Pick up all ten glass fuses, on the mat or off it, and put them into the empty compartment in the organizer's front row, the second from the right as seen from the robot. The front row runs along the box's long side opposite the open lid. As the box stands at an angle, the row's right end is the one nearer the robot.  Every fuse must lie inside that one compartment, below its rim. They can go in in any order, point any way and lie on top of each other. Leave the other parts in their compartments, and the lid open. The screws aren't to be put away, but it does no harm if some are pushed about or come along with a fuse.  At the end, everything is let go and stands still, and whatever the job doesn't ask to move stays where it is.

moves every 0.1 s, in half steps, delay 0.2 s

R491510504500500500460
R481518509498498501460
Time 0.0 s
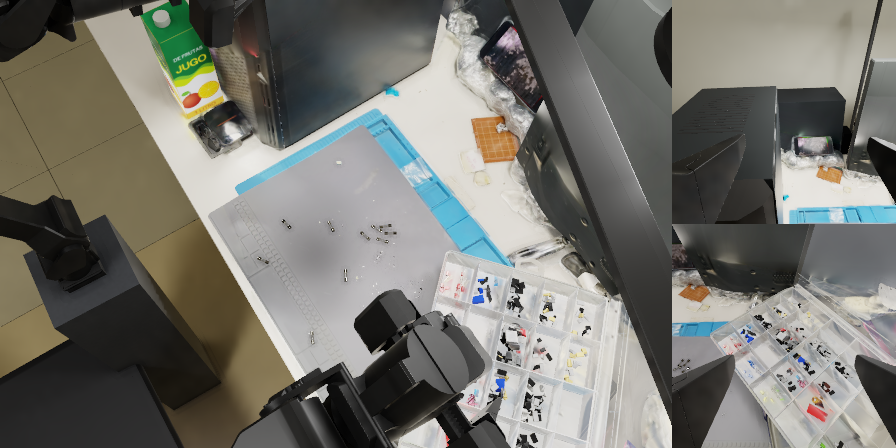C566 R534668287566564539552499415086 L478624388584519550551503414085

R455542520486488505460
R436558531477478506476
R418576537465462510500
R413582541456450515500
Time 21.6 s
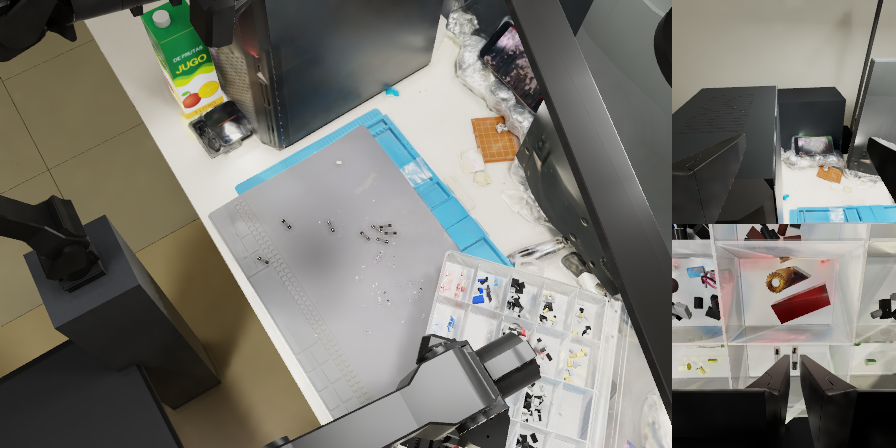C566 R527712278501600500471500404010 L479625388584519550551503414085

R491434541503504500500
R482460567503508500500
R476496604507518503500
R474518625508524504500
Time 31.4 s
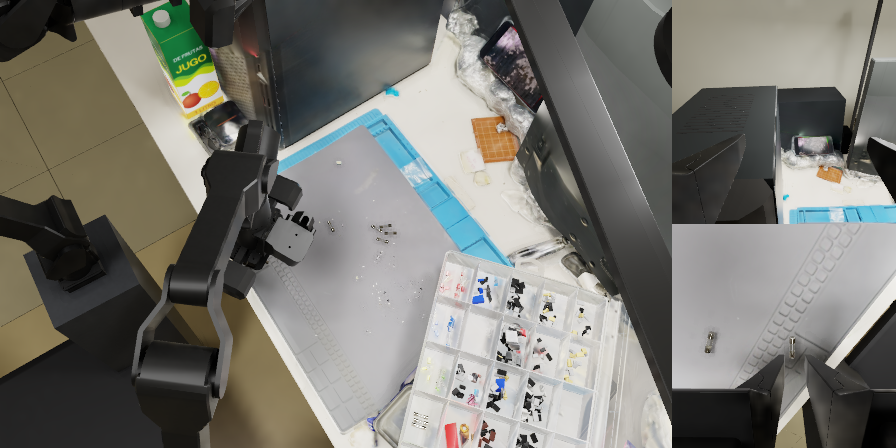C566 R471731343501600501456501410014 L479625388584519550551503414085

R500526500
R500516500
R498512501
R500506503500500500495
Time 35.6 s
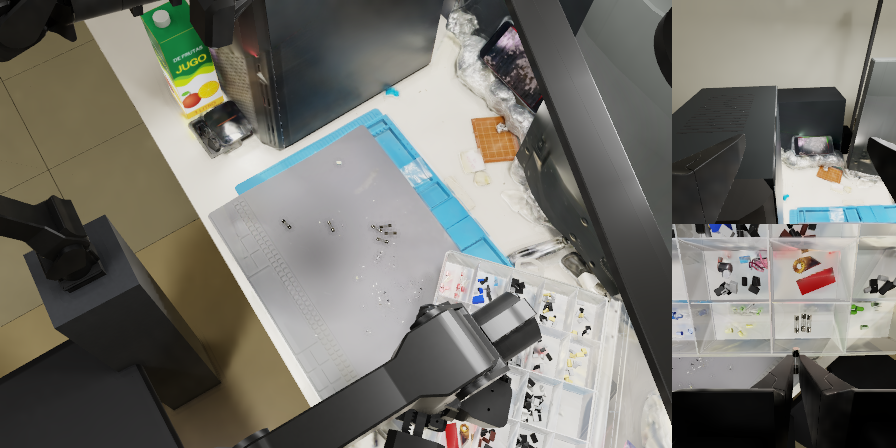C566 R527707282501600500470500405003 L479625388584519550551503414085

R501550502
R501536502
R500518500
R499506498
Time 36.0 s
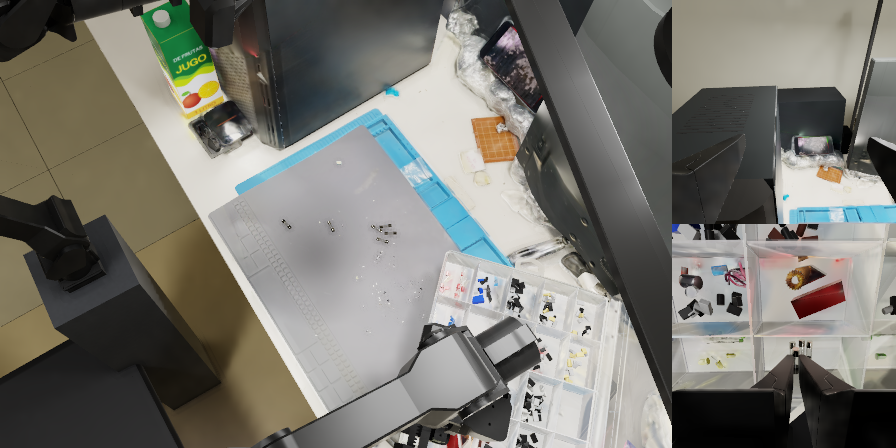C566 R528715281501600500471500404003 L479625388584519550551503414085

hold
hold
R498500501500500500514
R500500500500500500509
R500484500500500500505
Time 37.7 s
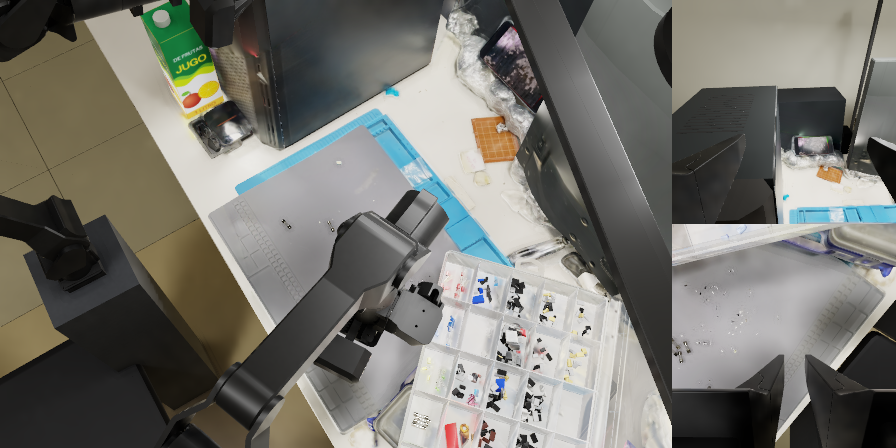C566 R506708316500600503449503414014 L479625388584519550551503414085

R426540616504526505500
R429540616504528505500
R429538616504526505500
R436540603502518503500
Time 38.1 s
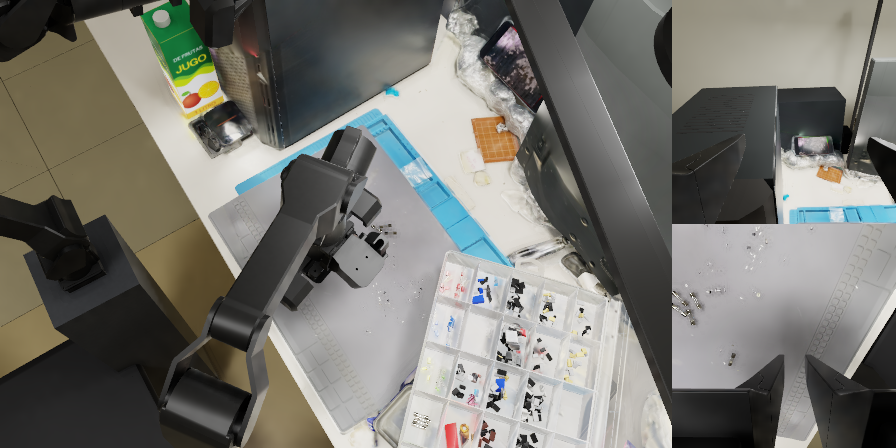C566 R491717339498600505434503425014 L479625388584519550551503414085

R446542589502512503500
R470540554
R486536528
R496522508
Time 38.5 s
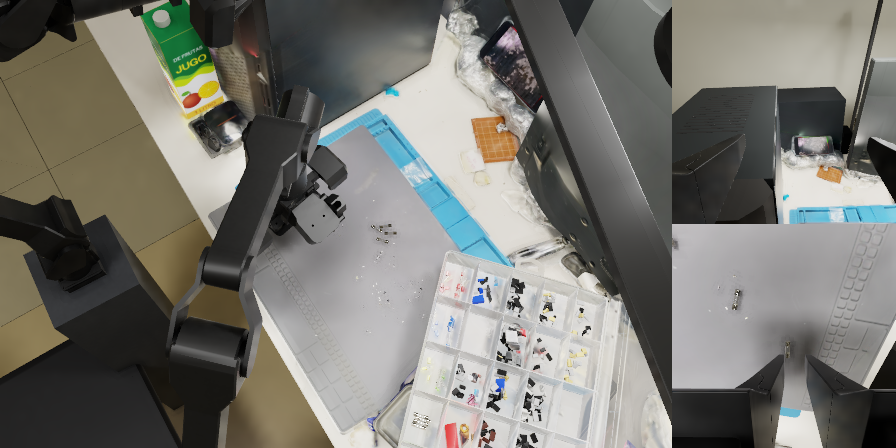C566 R481726357497600507427503432014 L479625388584519550551503414085

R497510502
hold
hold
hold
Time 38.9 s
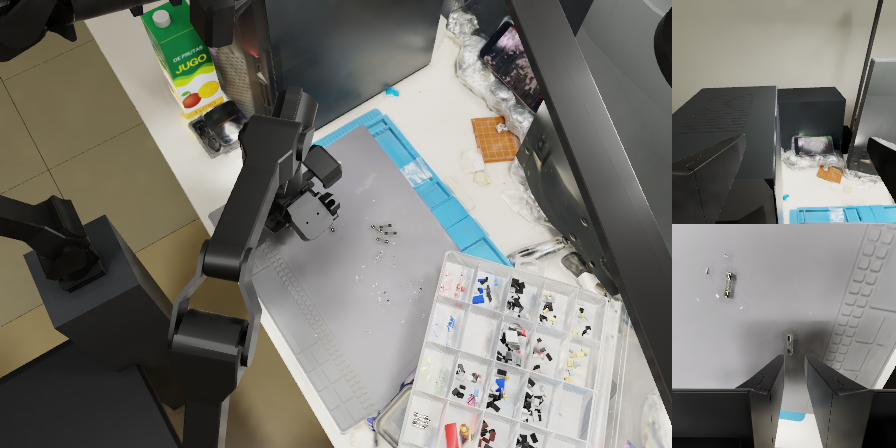C566 R480728358497600507427503432014 L479625388584519550551503414085

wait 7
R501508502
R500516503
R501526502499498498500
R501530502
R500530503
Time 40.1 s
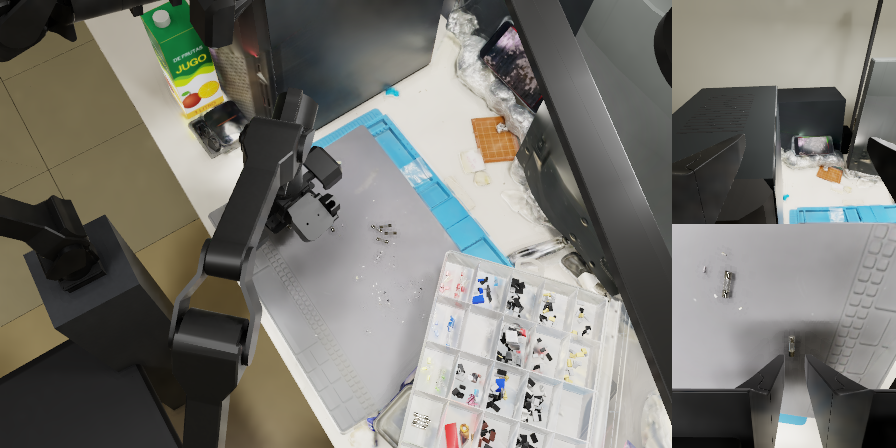C566 R480730358497600507427503432014 L479625388584519550551503414085

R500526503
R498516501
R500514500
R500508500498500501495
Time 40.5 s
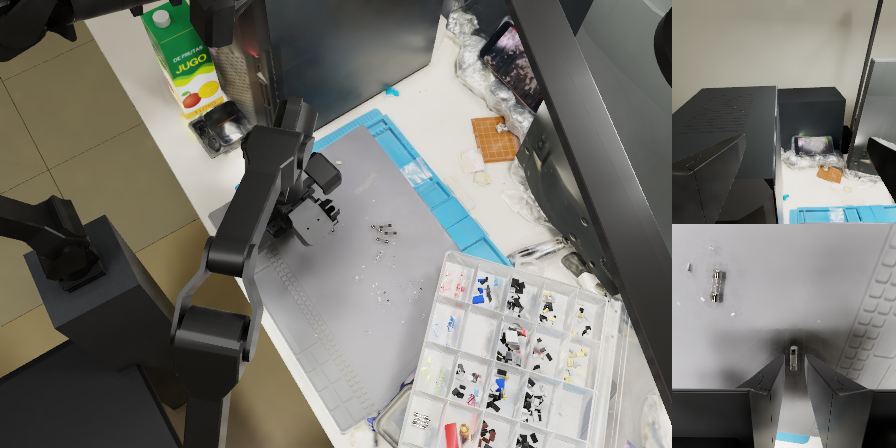C566 R480735359497600507427503431014 L479625388584519550551503414085

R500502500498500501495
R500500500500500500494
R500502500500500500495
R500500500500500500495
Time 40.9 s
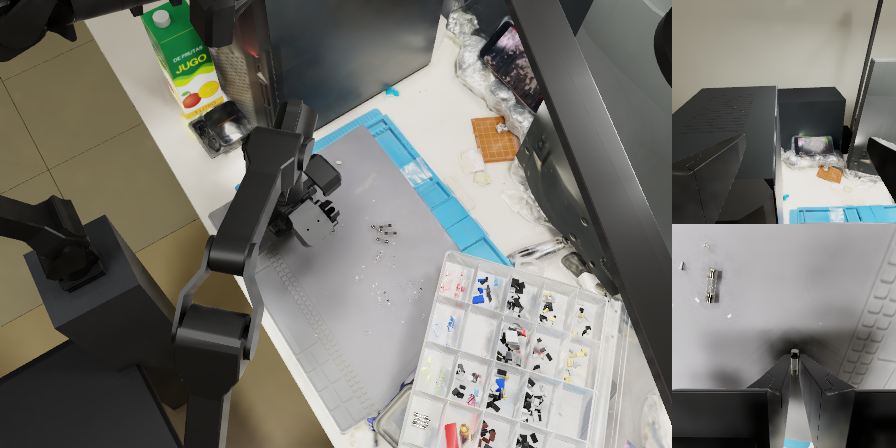C566 R480736359497600506427502431007 L479625388584519550551503414085

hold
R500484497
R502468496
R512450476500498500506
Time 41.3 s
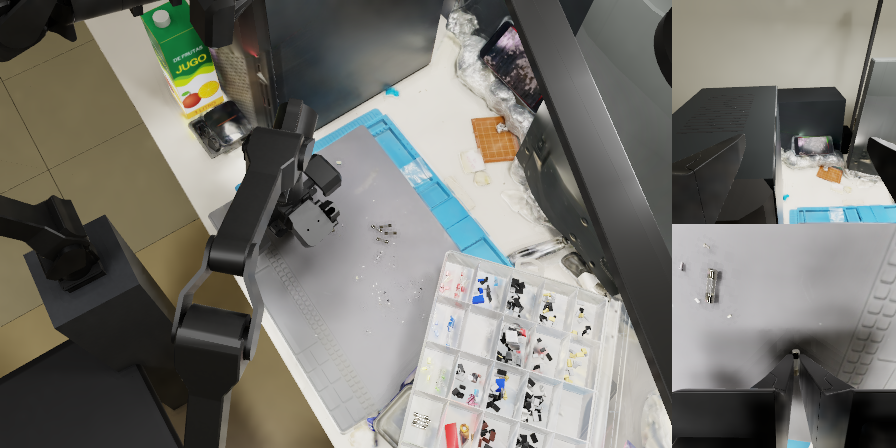C566 R480736359497600507427502432002 L479625388584519550551503414085

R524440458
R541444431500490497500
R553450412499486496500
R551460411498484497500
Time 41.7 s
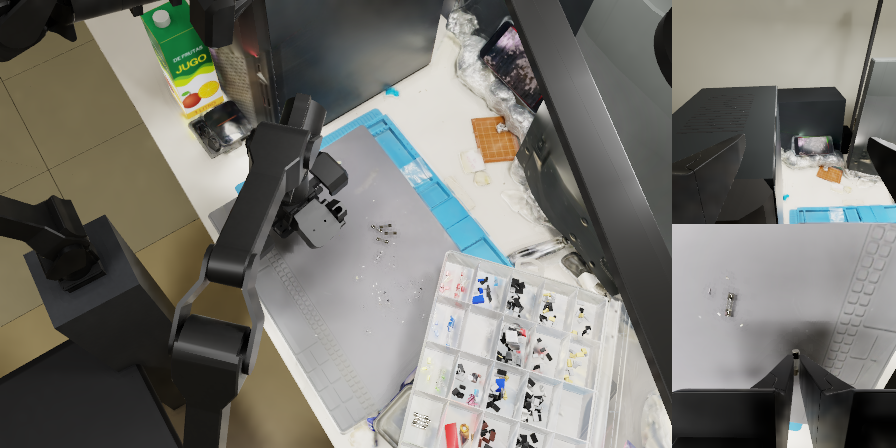C566 R485725351497600506429502430002 L479625388584519550551503414085

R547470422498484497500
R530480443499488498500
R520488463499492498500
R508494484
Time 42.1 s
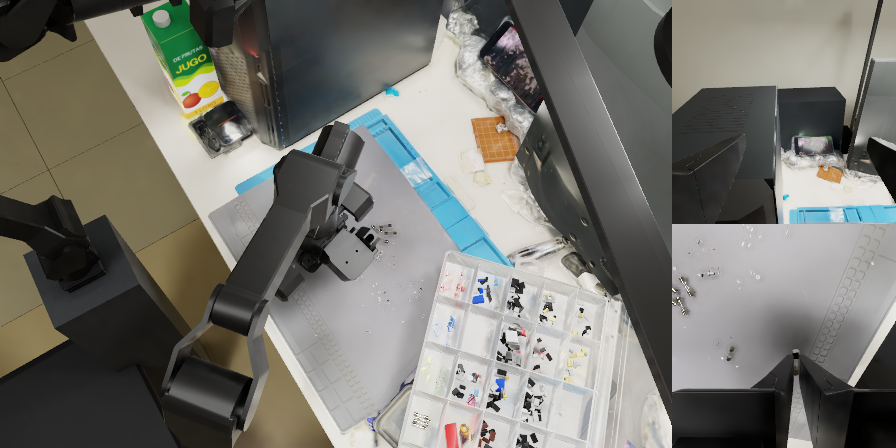C566 R494718335498600505437503422002 L479625388584519550551503414085

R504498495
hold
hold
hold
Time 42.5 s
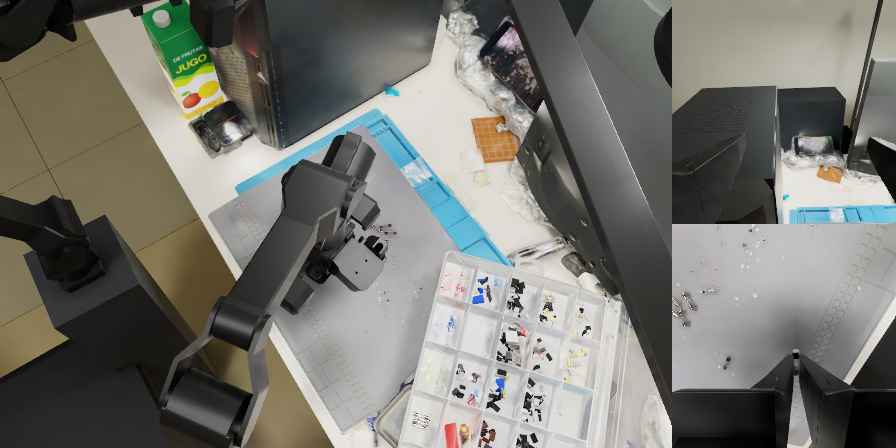C566 R495717333498600505438502422002 L479625388584519550551503414085

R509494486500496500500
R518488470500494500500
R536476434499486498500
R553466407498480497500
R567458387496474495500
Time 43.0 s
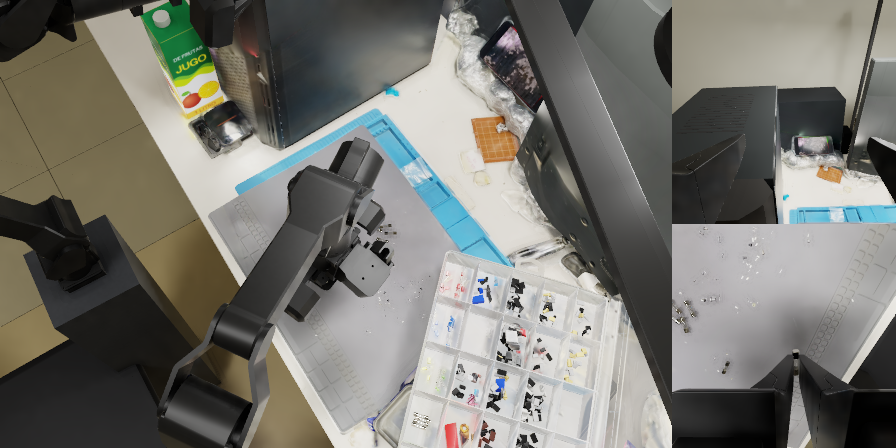C566 R498715328498600505441503419002 L479625388584519550551503414085

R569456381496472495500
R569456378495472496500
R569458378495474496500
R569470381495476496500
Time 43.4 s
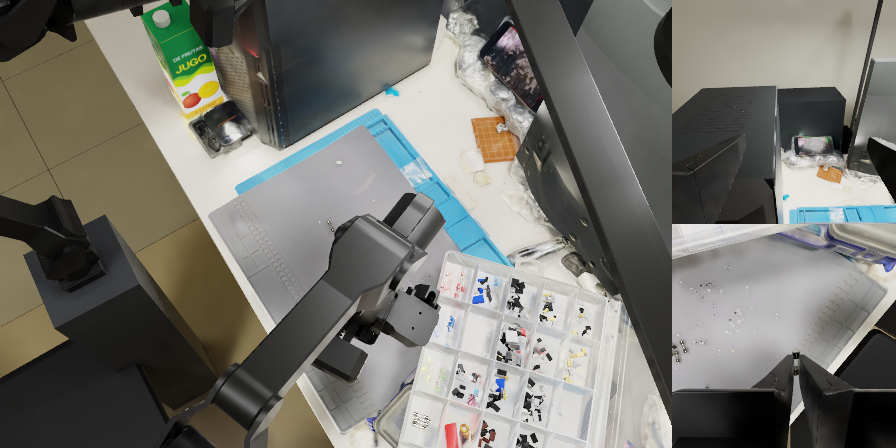C566 R512706304499600502457502410002 L479625388584519550551503414085

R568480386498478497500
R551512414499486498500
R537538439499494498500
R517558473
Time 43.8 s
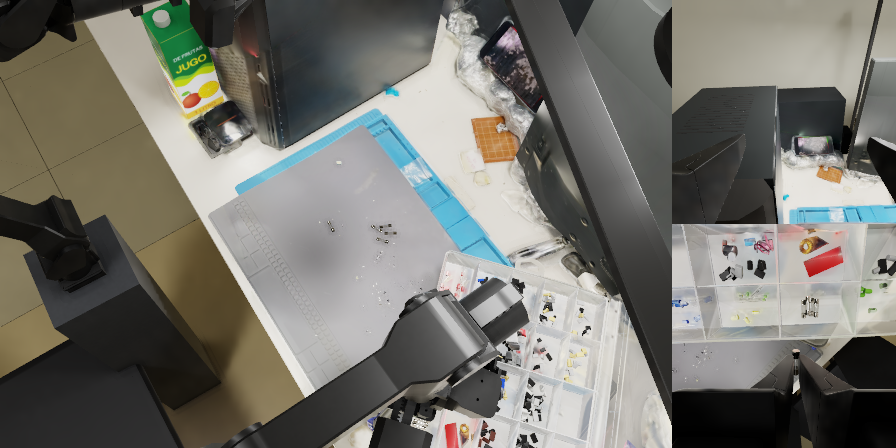C566 R525703281500600500471500404002 L479625388584519550551503414085

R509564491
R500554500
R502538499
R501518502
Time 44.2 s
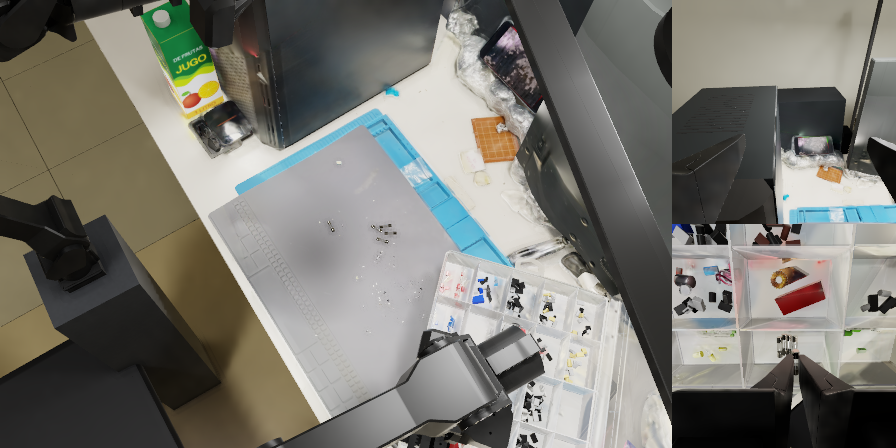C566 R527714279501600500471500404002 L479625388584519550551503414085

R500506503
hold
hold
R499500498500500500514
